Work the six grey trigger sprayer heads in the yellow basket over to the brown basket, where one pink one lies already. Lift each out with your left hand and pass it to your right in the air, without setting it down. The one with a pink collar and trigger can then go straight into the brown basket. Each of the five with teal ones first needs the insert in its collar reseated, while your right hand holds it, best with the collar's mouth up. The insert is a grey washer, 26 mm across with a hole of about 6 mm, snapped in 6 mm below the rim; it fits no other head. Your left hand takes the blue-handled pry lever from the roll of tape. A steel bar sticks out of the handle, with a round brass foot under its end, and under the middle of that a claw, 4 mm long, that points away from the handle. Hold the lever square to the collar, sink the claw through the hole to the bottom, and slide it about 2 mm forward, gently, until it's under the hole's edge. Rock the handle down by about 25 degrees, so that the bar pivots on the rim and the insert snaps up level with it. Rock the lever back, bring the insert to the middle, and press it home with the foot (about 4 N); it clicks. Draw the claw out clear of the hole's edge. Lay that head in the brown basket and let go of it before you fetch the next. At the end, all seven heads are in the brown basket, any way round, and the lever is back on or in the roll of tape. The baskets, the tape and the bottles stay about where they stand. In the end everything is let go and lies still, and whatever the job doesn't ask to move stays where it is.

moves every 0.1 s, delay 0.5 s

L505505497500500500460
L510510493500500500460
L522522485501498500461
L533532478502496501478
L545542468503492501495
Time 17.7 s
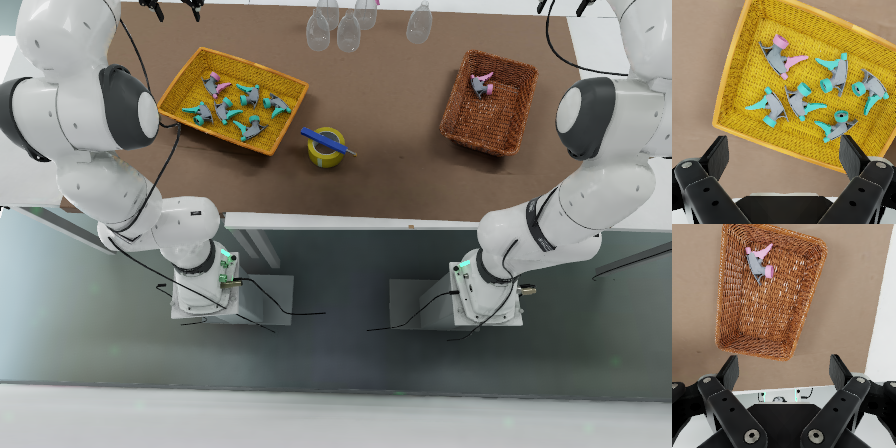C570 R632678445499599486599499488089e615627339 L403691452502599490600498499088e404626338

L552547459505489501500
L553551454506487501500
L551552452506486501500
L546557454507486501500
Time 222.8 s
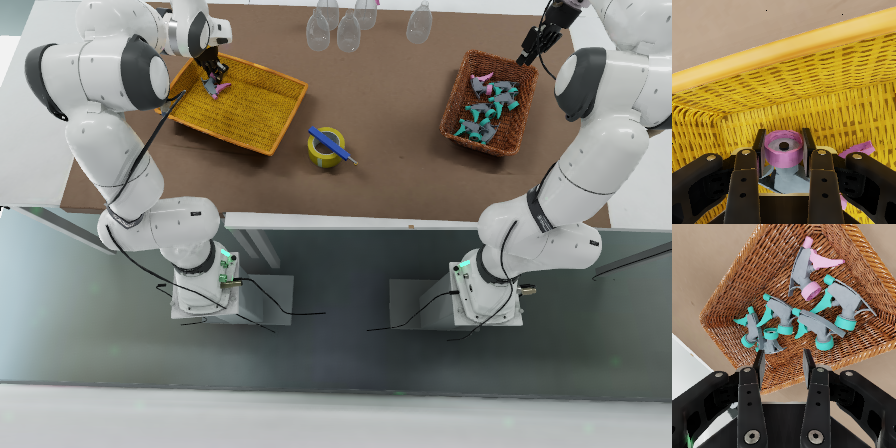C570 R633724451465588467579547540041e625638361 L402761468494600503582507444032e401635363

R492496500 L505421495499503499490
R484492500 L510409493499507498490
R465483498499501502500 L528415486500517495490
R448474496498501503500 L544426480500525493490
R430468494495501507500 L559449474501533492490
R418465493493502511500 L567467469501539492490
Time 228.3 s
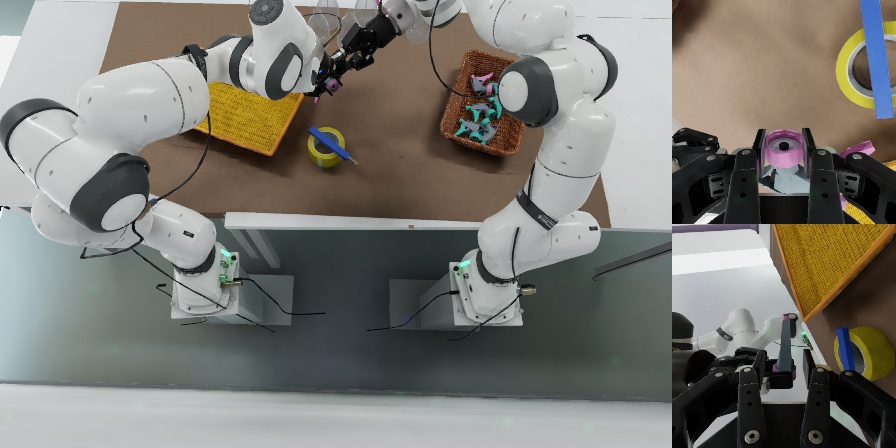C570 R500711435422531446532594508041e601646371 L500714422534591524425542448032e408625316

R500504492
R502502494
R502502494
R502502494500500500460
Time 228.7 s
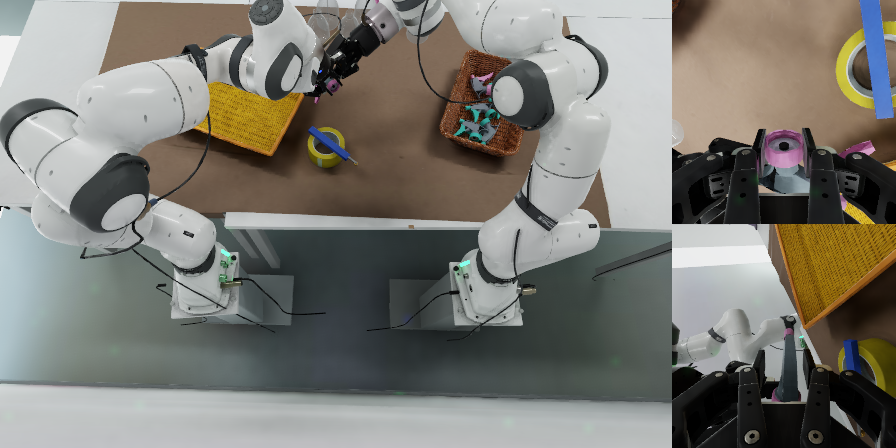C570 R490714430423533445532594512041e598646371 L500714422534591524425542448032e408625316

R502502494500500500460
R502501494500501500460
R502500496500501500477
R502498496500500500486
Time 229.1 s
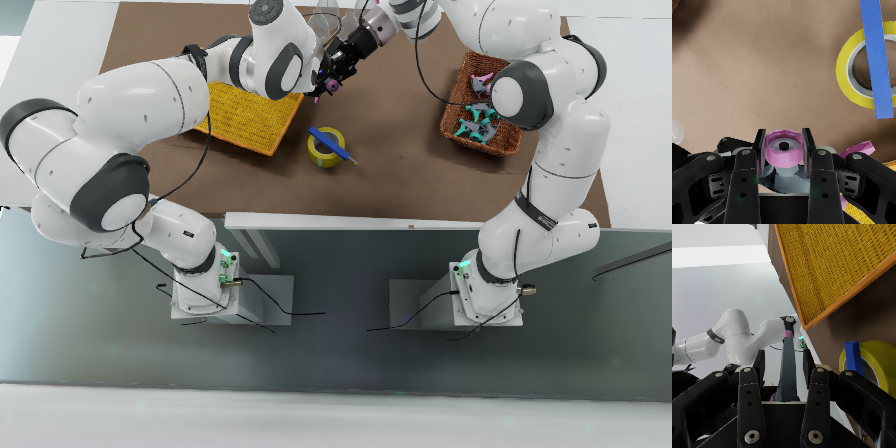C570 R489715429423533445532594512041e597646371 L500714422534591524425542448032e408625316

R502498497501500499486
R502498497501500499486 L500499501501499500516
R501498497 L499499501501499500516
R501499497 L496492499500499500516
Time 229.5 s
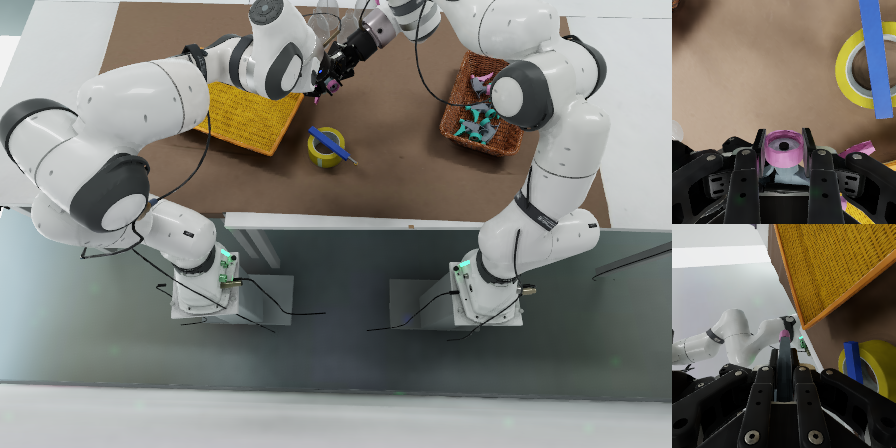C570 R489716428423532445532594511015e597646370 L500715422534591524425542448032e408625316

R500499498 L493485497500499500509
L487468492
R501502503 L479453487
R501502504 L473441485
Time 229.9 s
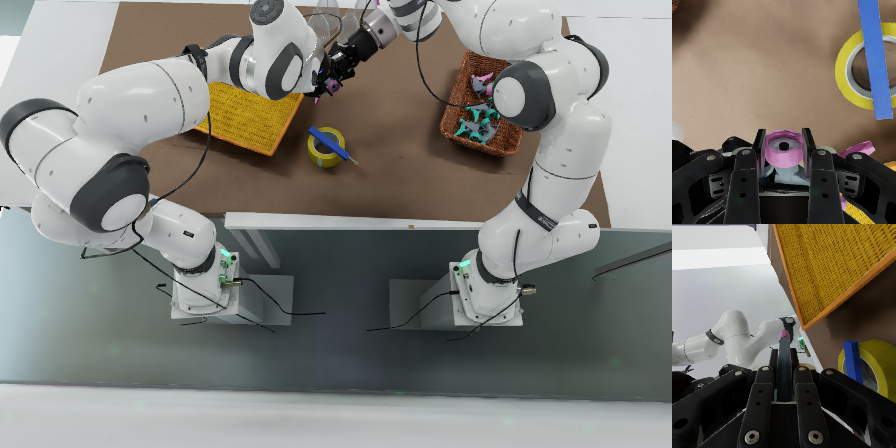C570 R489715428423533446532594511015e598645370 L500715422534591524425542449035e408625316

R501502503 L468437485
R507500508 L470445487
R513497512 L473456490
R530492521 L482475493
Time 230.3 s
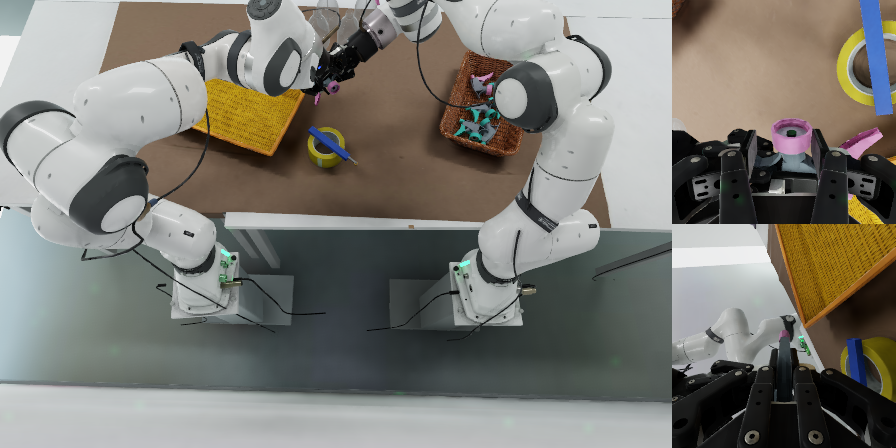C570 R489714426423533446532594512015e598644369 L499710423535591524425542448048e407625314

R545486527 L488490496
R566485529500501495490 L493499498
R580486529501503491490 L494502498
R586491521501507484490 L494502499
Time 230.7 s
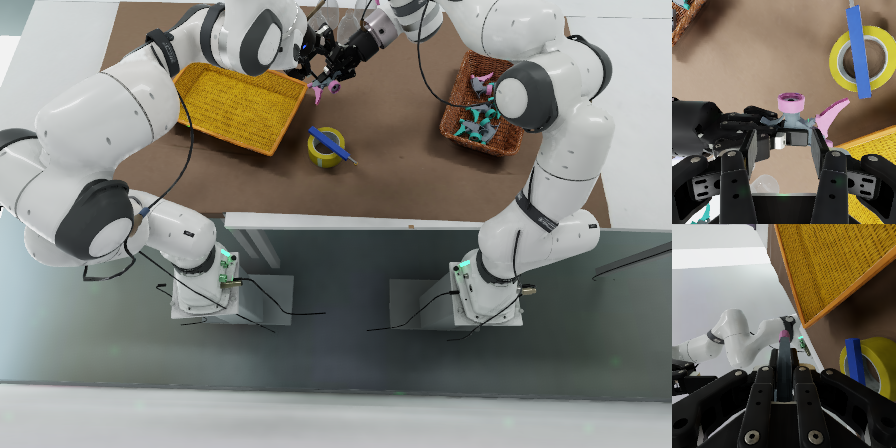C570 R490715427422533446532594512015e598644369 L492692420535590524426543447048e402626305

R587495513501510479490 L494502499
R585499504500513476490 L494501499
R584501498500515475490 L495501500
R584503497501518475490 L496500500
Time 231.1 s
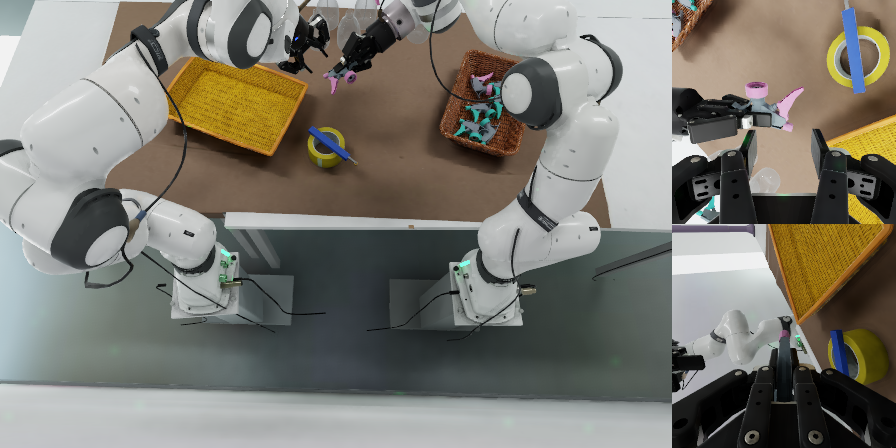C570 R504713435421535449534593511015e602643369 L490687419536590524427543447048e401627302

R585506500502520475490 L498500499
R585507501502521476490
R585507502502522477490
R584507503502523479490
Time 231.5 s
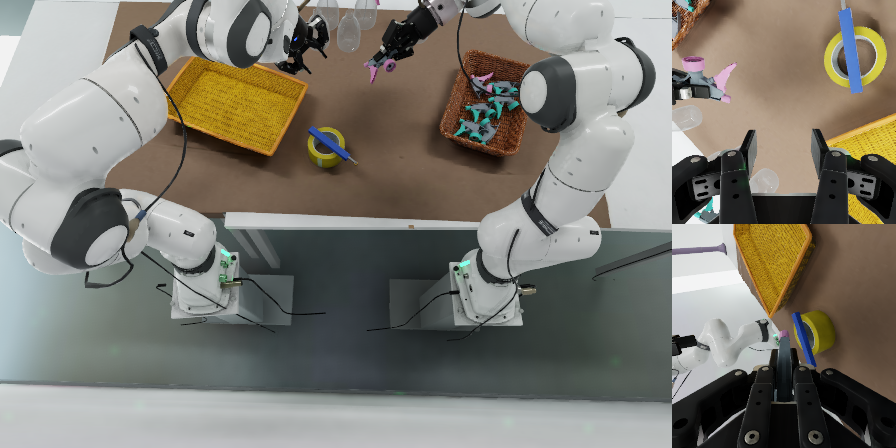C570 R531712442424549458551586508015e609638362 L489688419535591524426542448048e401627302

R584507503503523479490 L501499498
R581515503503523481490 L501499498
R579522503504523482490
R569540503503520485490
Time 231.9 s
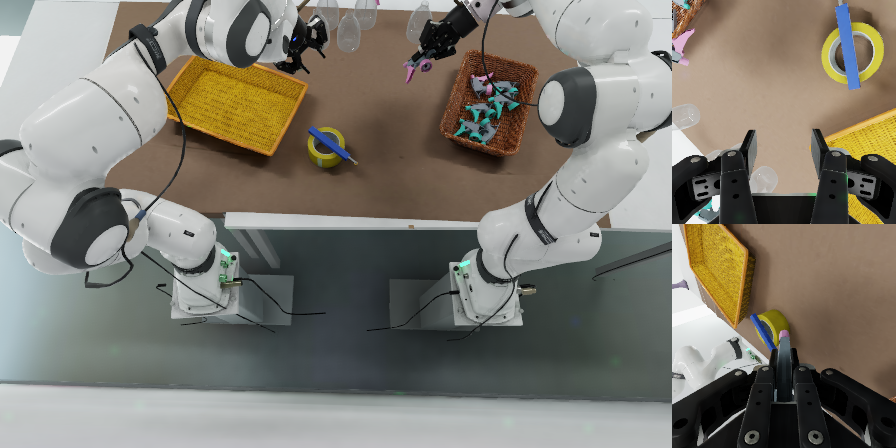C570 R558714444431567473570571499015e612631349 L488688419534591524425542448048e401627302

R561554502503518487490
R545562500501512491490
R532563500500508493490
R521554501499503496490
